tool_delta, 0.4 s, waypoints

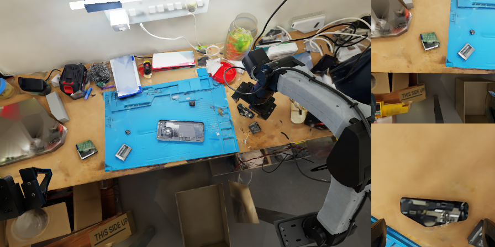R 225 676 289, -2 100 3, 79 3 -62, 89. L -319 406 22, -9 88 46, 98 -1 22, 98. Camera 712, 0 95 32, 100 0 0

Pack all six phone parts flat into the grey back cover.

R500500524497498499499
